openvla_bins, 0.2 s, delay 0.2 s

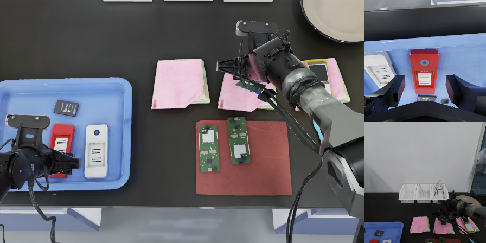R 156 -115 902, 1 -3 100, -100 -5 1, 33. L -277 77 835, 3 0 100, -100 -5 3, 65. Camera 854, -1 -38 -93

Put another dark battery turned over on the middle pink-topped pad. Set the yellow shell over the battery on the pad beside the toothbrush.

128 128 128 128 128 128 0 128 128 128 128 128 128 200
